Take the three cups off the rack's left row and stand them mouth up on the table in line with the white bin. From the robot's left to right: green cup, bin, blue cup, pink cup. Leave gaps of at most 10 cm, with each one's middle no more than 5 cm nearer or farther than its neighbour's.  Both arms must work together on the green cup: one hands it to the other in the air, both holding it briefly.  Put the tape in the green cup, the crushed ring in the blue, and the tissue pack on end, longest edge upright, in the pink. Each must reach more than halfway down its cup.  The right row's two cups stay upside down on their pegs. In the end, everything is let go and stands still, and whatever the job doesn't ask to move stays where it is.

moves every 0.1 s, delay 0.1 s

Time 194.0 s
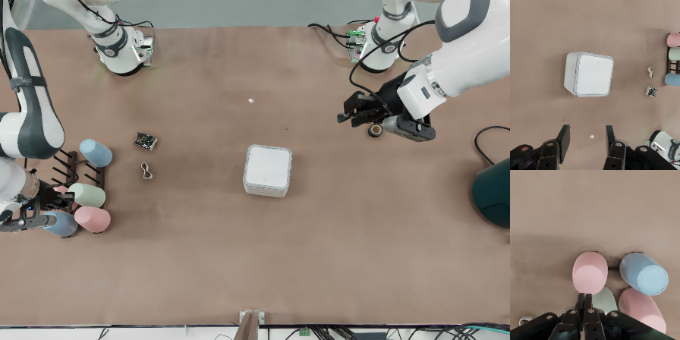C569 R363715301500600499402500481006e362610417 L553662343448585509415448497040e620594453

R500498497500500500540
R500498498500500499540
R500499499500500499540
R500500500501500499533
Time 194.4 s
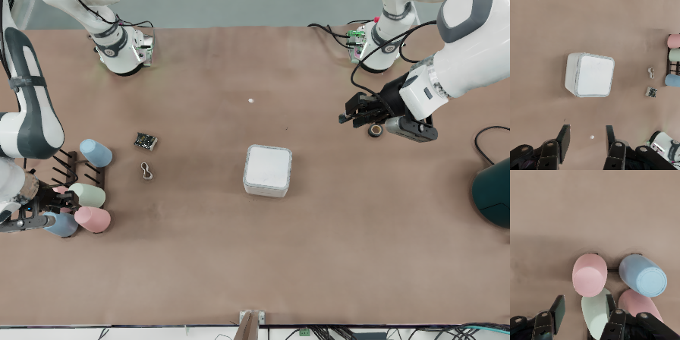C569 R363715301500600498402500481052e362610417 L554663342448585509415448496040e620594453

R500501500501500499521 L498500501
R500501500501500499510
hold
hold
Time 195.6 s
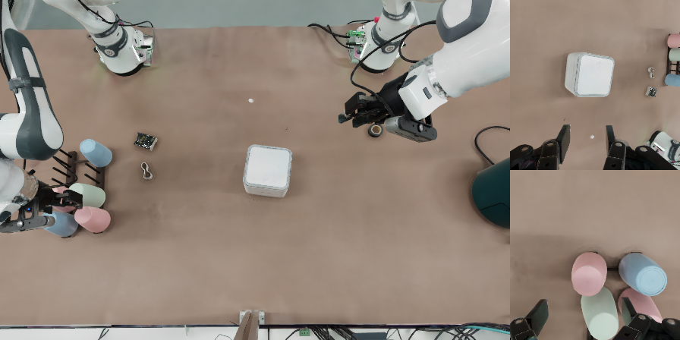C569 R363717301501600500402501482079e362612415 L554663343448585509415448496040e620594453

R502545493
R502546493
R501542494
R501528495
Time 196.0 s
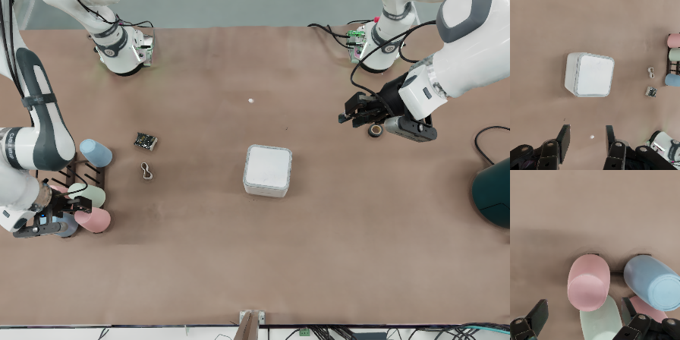C569 R363729300500600501402501482079e362615411 L554662343448585509415448496040e620594453

R501522496
R501516497
R501515497
R501514497
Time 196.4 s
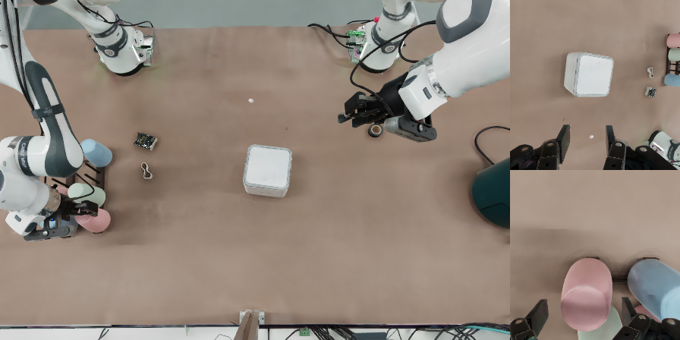C569 R363737300500600501402501482079e362619408 L553662343448585509415448496040e620594453

R501514498
R502512498
R502511498
R502510498
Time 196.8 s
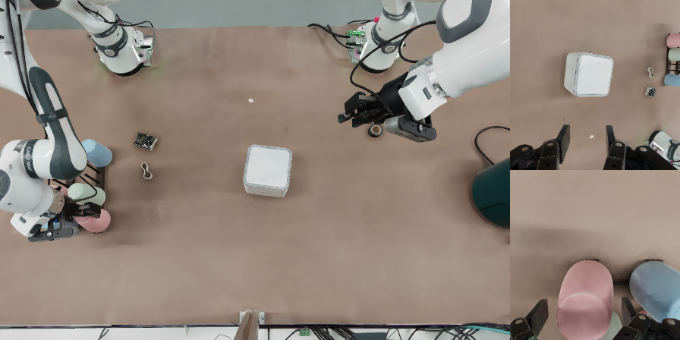C569 R363741300500600501402501482079e363620406 L553663343448585509415448496040e620594453

R501510499
R501508499
R501505499
R501502499
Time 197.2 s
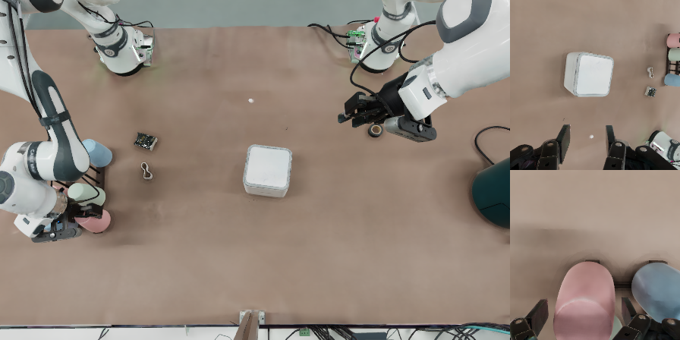C569 R363744299500600501402500482079e363621405 L553663343448585509415448496040e620594453

hold
hold
hold
R501501502
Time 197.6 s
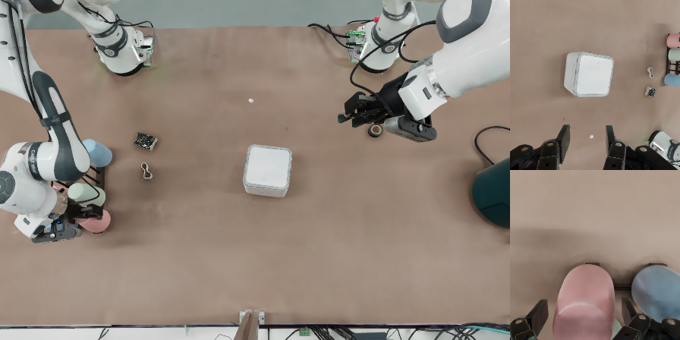C569 R363744298500600500402500482079e363622405 L553663343448585509415448496040e620594453

R501501503
R500500504
R500498503
R500497502
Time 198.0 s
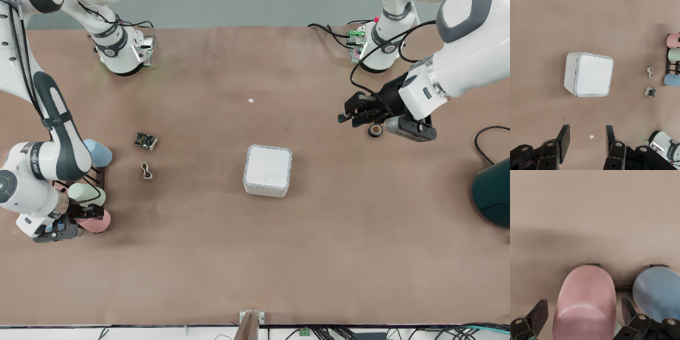C569 R363745299500600499402500481079e363622405 L553662343448585509415448496040e620594453

R500497502
R500496502
R500496502
R500497502
R500497502
R500499502
hold
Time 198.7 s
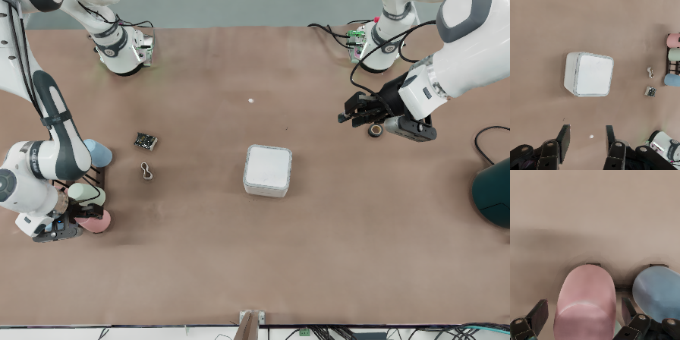C569 R363744299501600499402500481079e363621406 L553662343448585509415448496040e620594453

hold
hold
hold
hold
R500500499500500500460
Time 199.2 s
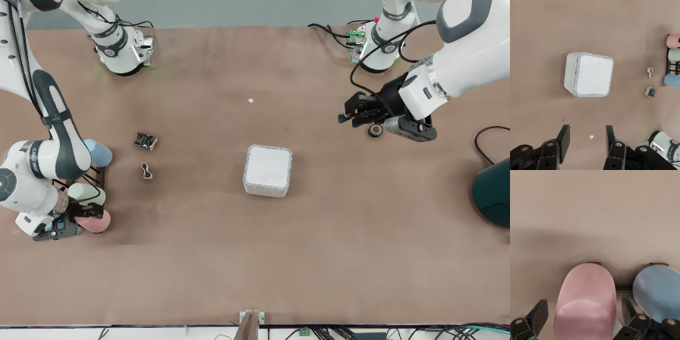C569 R363744299501600499402500481079e363621406 L553662343448585509415448496040e620594453

R500500499500500500460
R500500499500500500460
R500500499500500500460
R500500500500500500460
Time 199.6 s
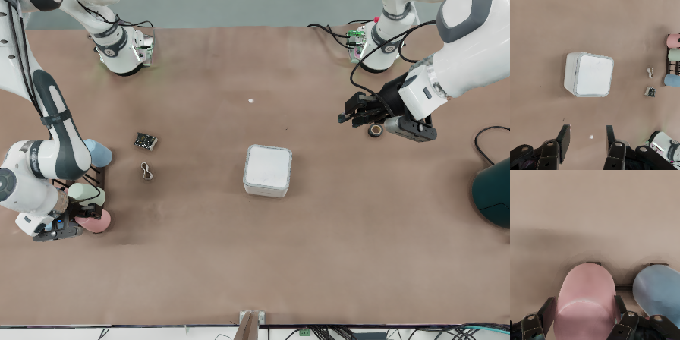C569 R363744299501600499402500481065e363621406 L553663343448585509415448496040e620594453

R500500500500500500460
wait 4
R500497500
R500495499
R500492500
R500490500
R500492500
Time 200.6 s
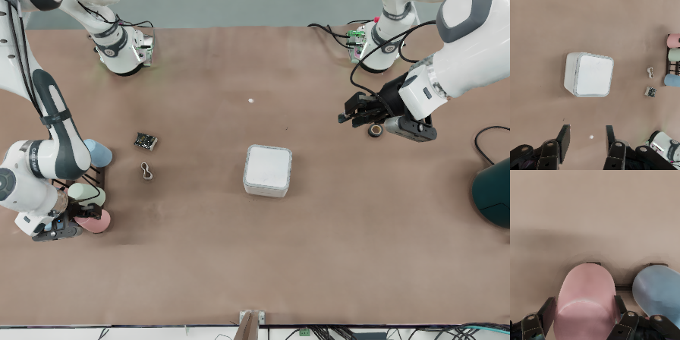C569 R363743299501600499402500481065e363621406 L553663343448585509415448496040e620594453

R500494501
R500496502
R500498503
R500498503
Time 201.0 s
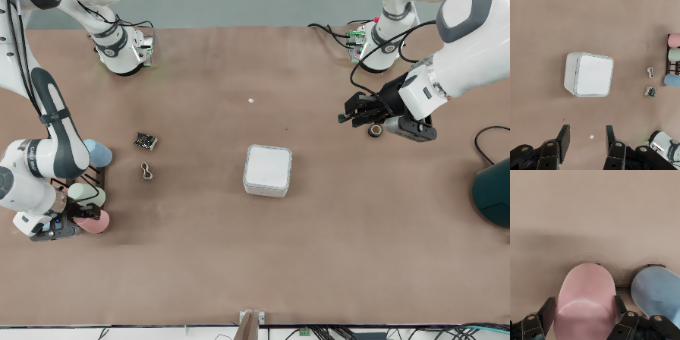C569 R364742299501600498402500481065e363620407 L553663343448585509415448496040e620594453

R500498502
R500498501
hold
hold
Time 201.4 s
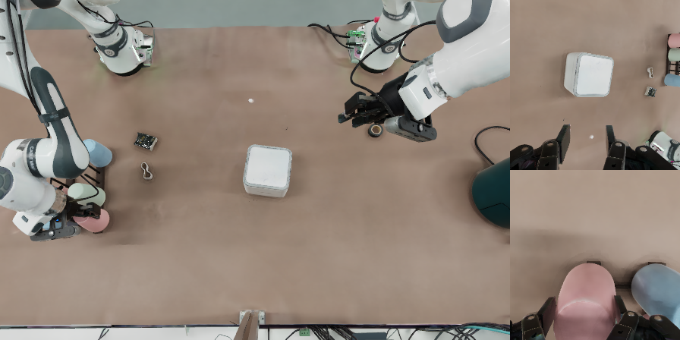C569 R364742299501600499402500481065e363620407 L553663343448585509415448496040e620594453

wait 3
R500497499
R500494499
R500492499
R500490499
R499489499
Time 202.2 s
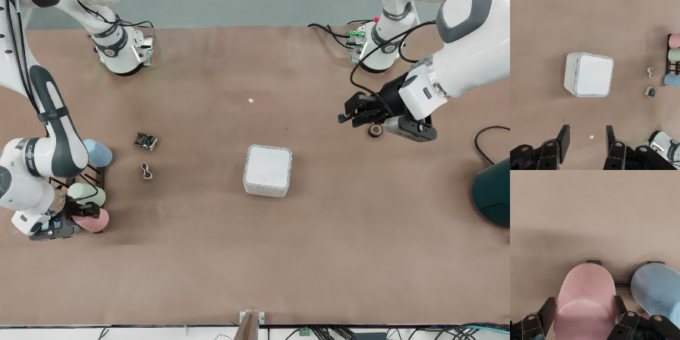C569 R364740299501600499402500481065e363619407 L553663343448585509415448496040e620594453

R499489499
R499489499
R499490499
R500490499
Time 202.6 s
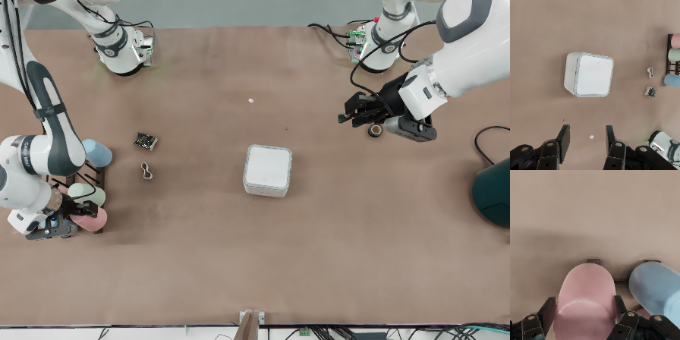C569 R364737300501600499402501481065e362618408 L553663343448585509415448496040e620594453

R500491498
R499490498
R499491498
R499490498
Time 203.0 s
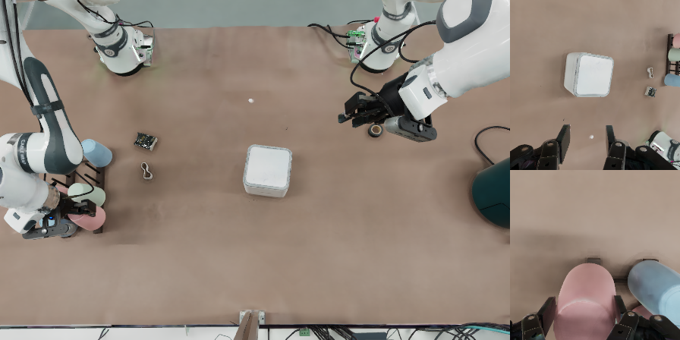C569 R364734300501600499402501481065e362617409 L553663343448585509415448496040e620594453

R499490498
R499489497
R499490497
R499490497
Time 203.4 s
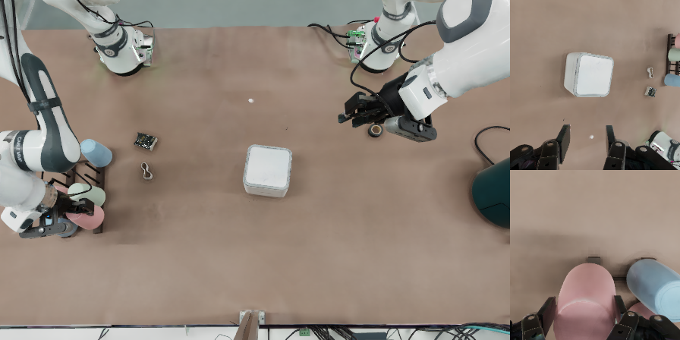C569 R364732300501600499402501481065e362616410 L553663343448585509415448496040e620594453

R499490497
R499490497
R499490497
R499490497
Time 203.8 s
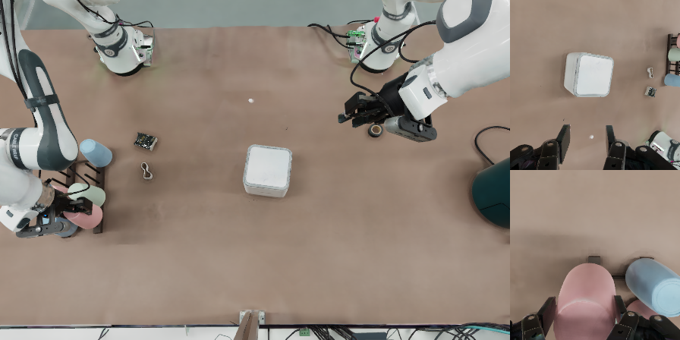C569 R364728300501600499402501481065e362615412 L553663343448585509415448496040e620594453

R499489497
R499489497
R499490497
R499490496
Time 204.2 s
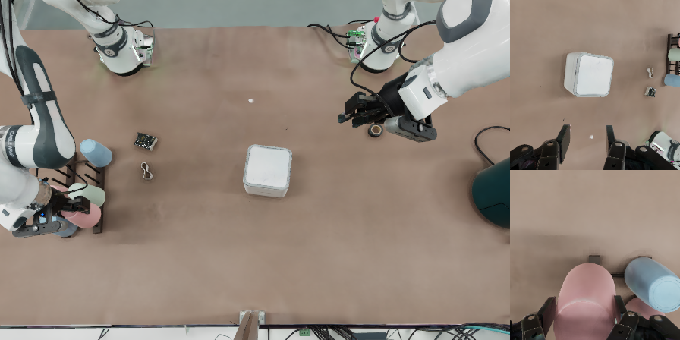C569 R364726300501600499402501481065e362614412 L553663343448585509415448496040e620594453

R498490496
R498490496
R498490497
R498493497
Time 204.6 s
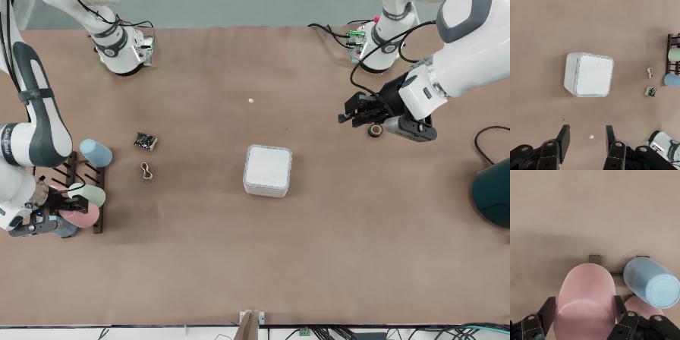C569 R364723300501600499402501481065e362613413 L553663343448585509415448496040e620594453

R499495497
R499498497
R499499496
R499500496
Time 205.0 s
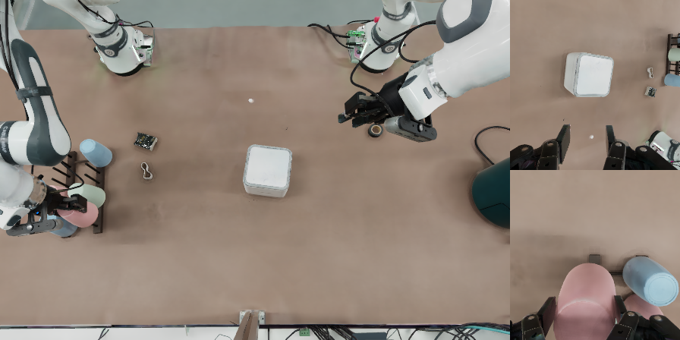C569 R364722300501600499402501481065e362613414 L553663343448585509415448496040e620594453

R498500496
R498500497
R499500497
R499501497
R499502498
R499502498
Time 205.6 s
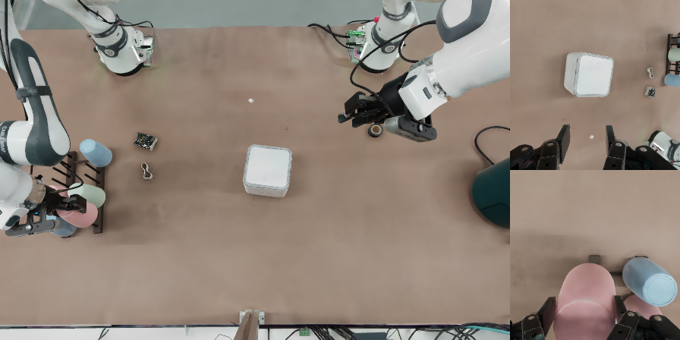C569 R364721300501600499402501481065e362613414 L553663343448585509415448496040e620594453

R499503498
R499503498
R499503498
R499502498
R499502498
R499501498
hold
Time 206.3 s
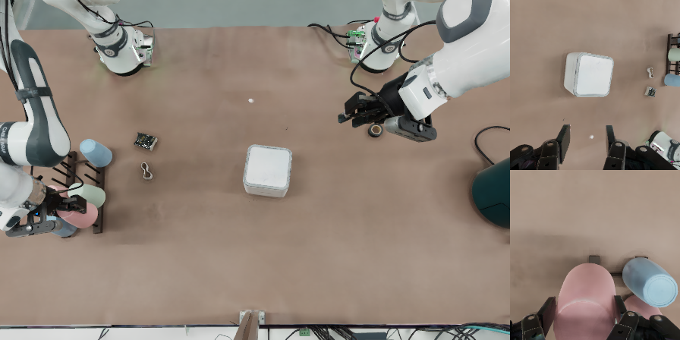C569 R364722299501600499402501481065e362613413 L553663343448585509415448496040e620594453

hold
hold
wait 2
R499493501 L485504501500501504500
R500485500 L471508503500501508500
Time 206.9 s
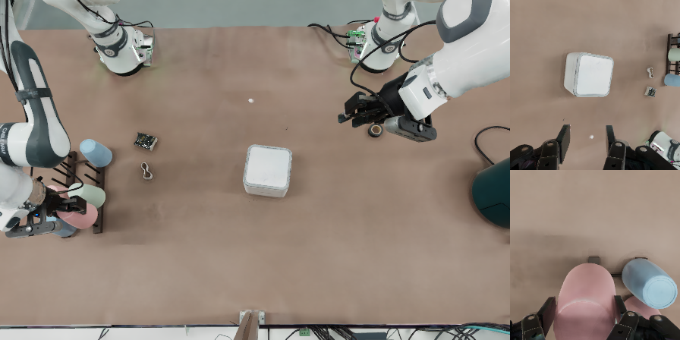C569 R364722299501600499402501481065e362613413 L553662343447584509415447496040e620594453

R500483500 L468510503501501508500
R500478501 L463514503501502509500
R500476502 L459515502501502511500
R500478504 L463514499501502510500
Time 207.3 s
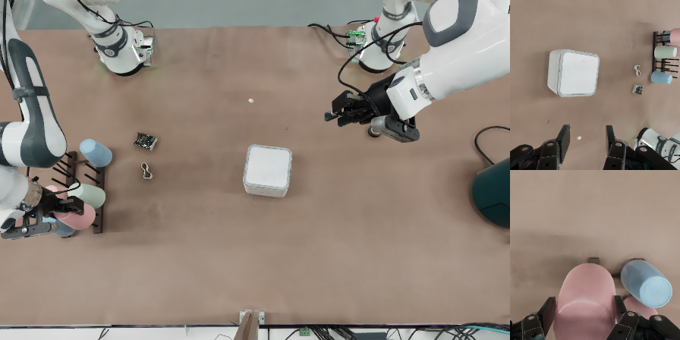C569 R364718298501600499402501481065e362613413 L544664345440579509420440497040e619594453

R501476506500500499490 L461516498501502510500
R503475509500500498490 L457517498501502510500
R503478510 L461515497501502509500
R509480514500501494490 L458516498501502510500
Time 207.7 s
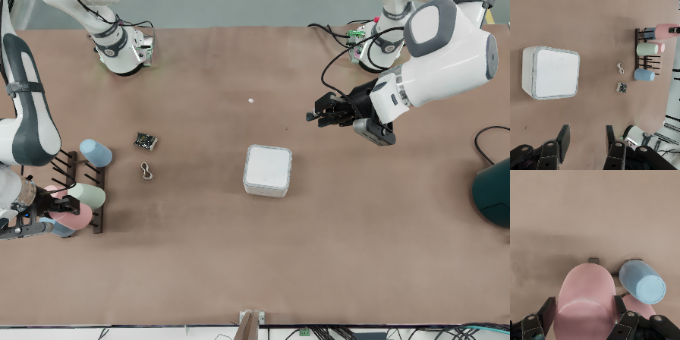C569 R364713297501600499402501481065e362613414 L533667346432572510427431498040e618594451

R514483518500502489490 L456516498501502511500
R516486519500502488490 L461514497501502510500
R519487524499502486490 L458515498501503510500
R522488529499501484490 L455515498501503511500
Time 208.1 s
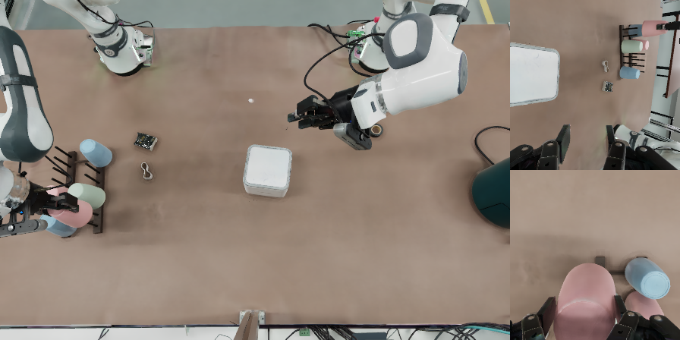C569 R366709298508600499402508484065e361611416 L521671347424564512436424498040e615596447

R522489529499501485490 L459513498501503510500
R522489530498501484490 L456514498501503511500
R524489530498501483490 L453514497501503512500
R521490528498501485490 L457512495501502511500
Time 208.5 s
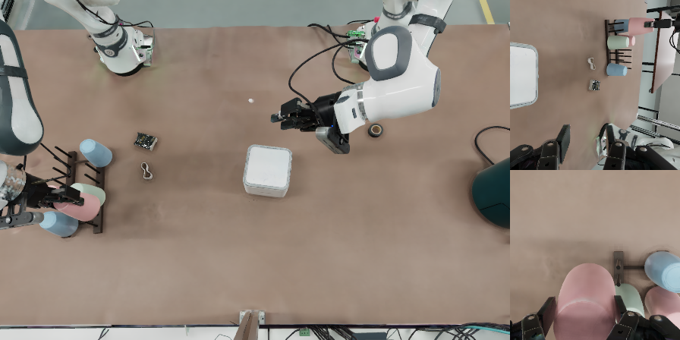C569 R371708303521598500403521486065e360608419 L511675349419557513443418499040e613597443

R521490528497501485490 L454512495501502511500
R522489528497502484490 L450511494501502512500
R520490526497502486490 L454509493501502511500
R520489527497502485490 L451510493501503512500
